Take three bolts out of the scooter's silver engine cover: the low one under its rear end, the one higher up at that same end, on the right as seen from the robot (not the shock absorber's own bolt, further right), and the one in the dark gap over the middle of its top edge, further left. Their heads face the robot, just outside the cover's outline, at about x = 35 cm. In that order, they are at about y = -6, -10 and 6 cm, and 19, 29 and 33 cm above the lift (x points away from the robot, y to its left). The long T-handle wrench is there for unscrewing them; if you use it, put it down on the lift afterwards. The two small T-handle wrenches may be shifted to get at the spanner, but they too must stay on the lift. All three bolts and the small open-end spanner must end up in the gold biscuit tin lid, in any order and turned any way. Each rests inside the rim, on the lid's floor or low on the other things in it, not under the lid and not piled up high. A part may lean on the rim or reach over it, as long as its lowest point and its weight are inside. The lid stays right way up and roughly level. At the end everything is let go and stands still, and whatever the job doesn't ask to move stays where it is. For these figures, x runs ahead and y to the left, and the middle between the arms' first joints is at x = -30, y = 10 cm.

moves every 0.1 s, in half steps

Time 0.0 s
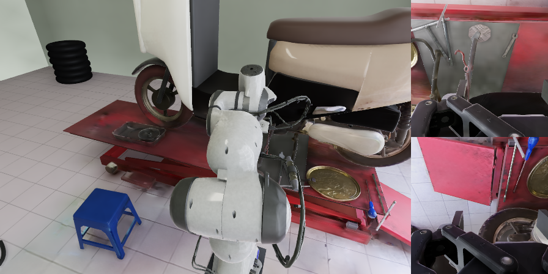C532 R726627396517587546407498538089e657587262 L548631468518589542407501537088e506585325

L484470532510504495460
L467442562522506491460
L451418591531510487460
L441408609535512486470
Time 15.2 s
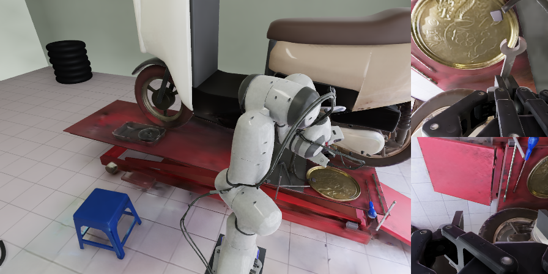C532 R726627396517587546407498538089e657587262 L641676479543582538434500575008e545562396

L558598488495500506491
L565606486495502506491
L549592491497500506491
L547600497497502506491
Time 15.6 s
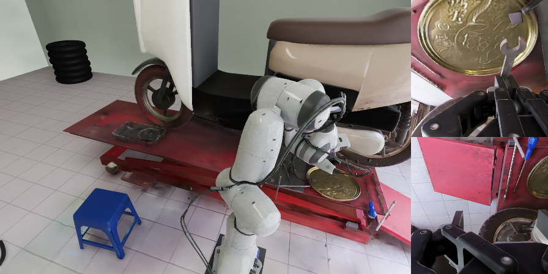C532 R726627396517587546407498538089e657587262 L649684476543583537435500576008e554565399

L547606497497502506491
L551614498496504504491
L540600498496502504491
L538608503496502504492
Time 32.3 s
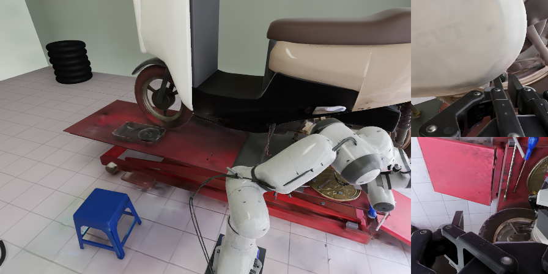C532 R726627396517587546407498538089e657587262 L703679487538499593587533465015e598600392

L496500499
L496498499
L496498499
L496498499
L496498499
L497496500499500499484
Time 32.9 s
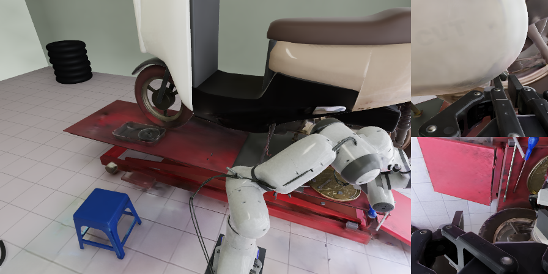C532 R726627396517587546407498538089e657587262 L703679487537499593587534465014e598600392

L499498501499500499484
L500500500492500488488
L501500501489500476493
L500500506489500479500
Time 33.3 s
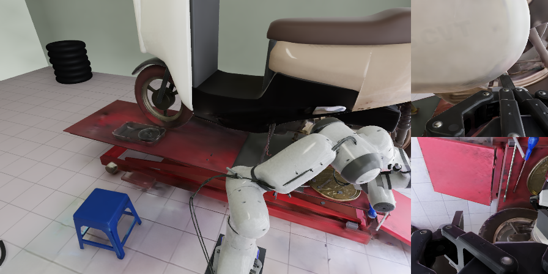C532 R726627396517587546407498538089e657587262 L703679486538499593589527464000e598599391

L500504506492500488500
L500504506495500493500
L500506506
L500506506
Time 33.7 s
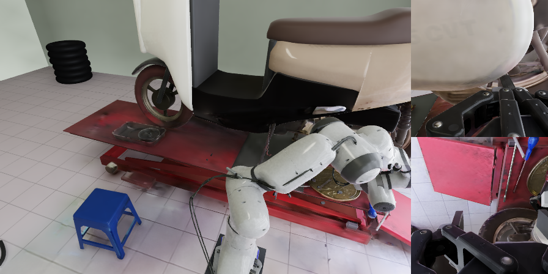C532 R726627396517587546407498538089e657587262 L702678486538499593590523464000e597599391

L500506506
L502506504
L503506503
L501504499503500511519
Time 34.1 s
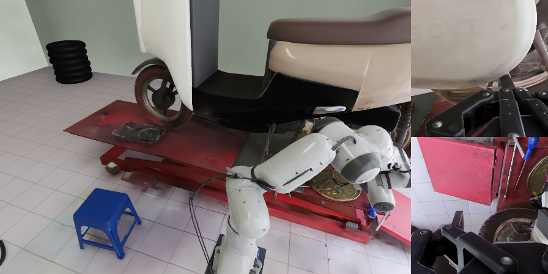C532 R726627396517587546407498538089e657587262 L702679486537500593590523464002e597599392

L498504496508500524519
L501502501509500522515
L504500504506500517505
L506498505503502511500
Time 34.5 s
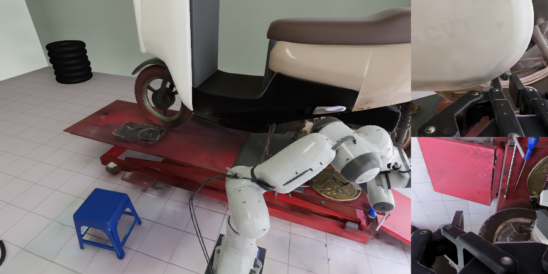C532 R726627396517587546407498538089e657587262 L702679487537500593589529464018e597599392

L507498504503502508500
L507498501503502508500
L508498500503502508500
L510498498503502508500
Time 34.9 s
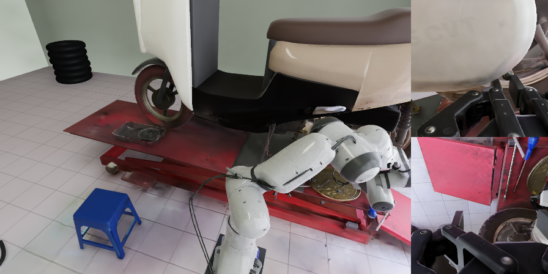C532 R726627396517587546407498538089e657587262 L701679487537500593589530465018e597599392

L510498498502502507500
L510498498
L510498498
L510498498
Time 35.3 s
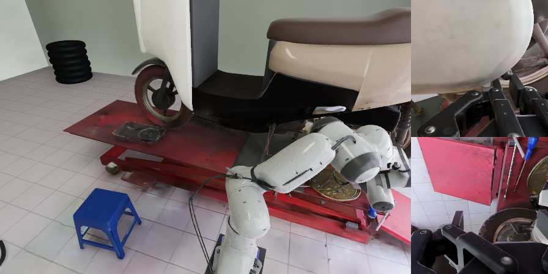C532 R726627396517587546407498538089e657587262 L702679487537500593588533465018e597599392

L508498500
L506498500
hold
hold
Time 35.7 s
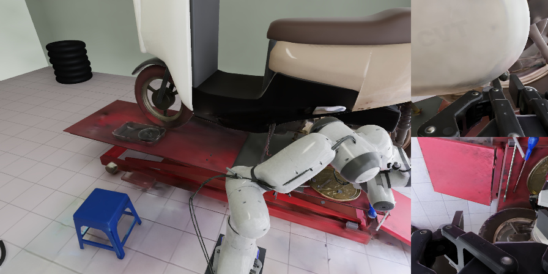C532 R726627396517587546407498538089e657587262 L702679487538501593587533464018e597599392

L501498501501500499481
L500498500501500499481
L500500500497500489485
L499502499493500478492
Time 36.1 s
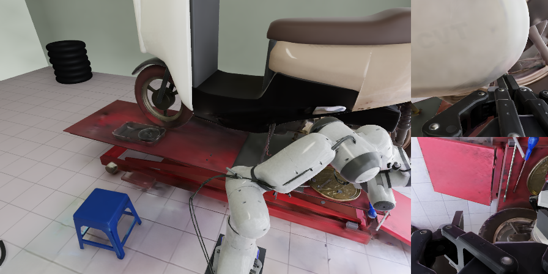C532 R726627396517587546407498538089e657587262 L703679487538501593588531464008e597599392

L499502499493500478492
L499502499494500483492
L499502499497500489492
L499502499498500490492
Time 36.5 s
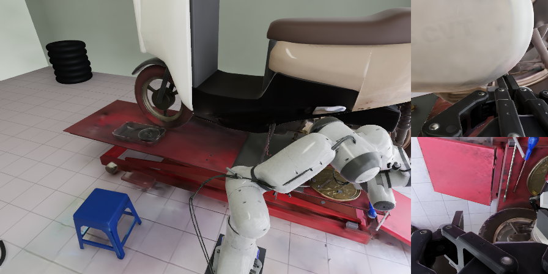C532 R726627396517587546407498538089e657587262 L703679487538501593589526463008e597599392

L500502500492500476492
L500502500486500462492
L501502499483500454492
L501502499481500450492
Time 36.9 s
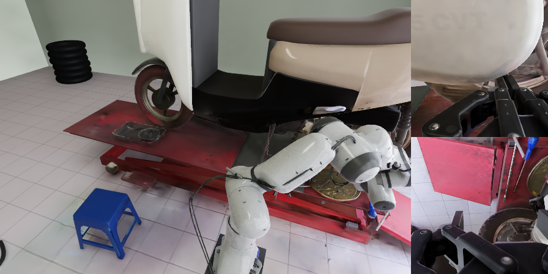C532 R726627396517587546407498538089e657587262 L703679487538501593592509462008e597599392

L501502499481500447492
L501502499479500446492
L501500499479500446492
L501500499479500446492
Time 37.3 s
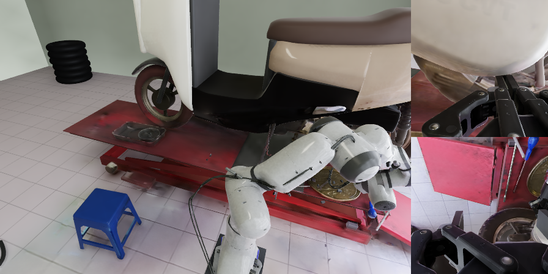C532 R726627396517587546407498538089e657587262 L703679487538501593591481463008e597599393

L501500499481500444492
L501500499481500444492
L501500499481500444492
L501500499479500446492
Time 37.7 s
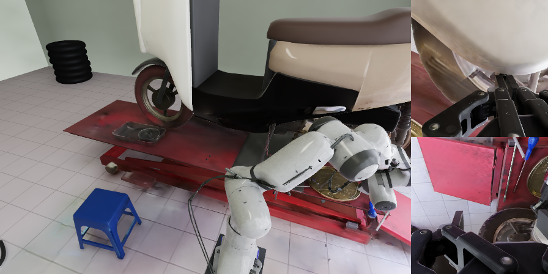C532 R726627396517587546407498538089e657587262 L704679486538501593582454467008e597599394

L501500499479500446492
L501500499479500446492
L500498497479500446492
L500498497479500446492
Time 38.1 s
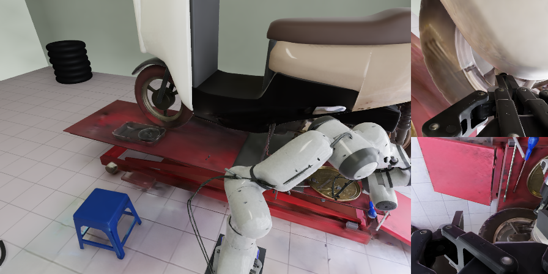C532 R726627396517587546407498538089e657587262 L704679486537501593567431474008e597599395

L498498496481500444492
L500498494481500444492
L500498494481500444492
L500498494479502446492
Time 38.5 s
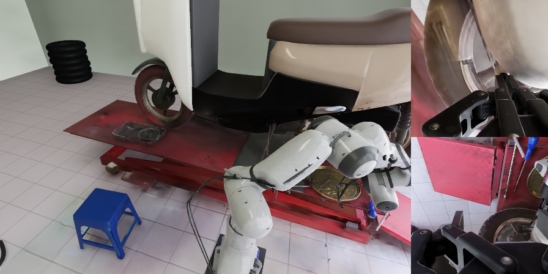C532 R726627396517587546407498538089e657587262 L704679486537501593547413482008e596599396

L498498496479502446492
L498498496479502446492
L500496497479502446492
L499496499481502444492
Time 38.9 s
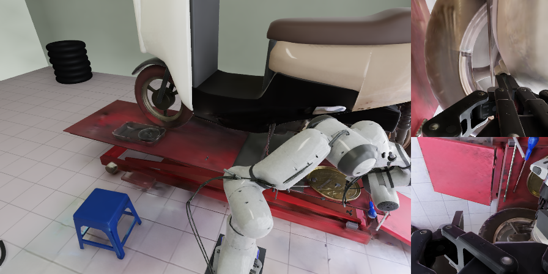C532 R726627396517587546407498538089e657587262 L704678485537501593522403492008e596598396

L500498500486502460492
L500498500493502475492
L500498500497502486492
L500498500498502490492
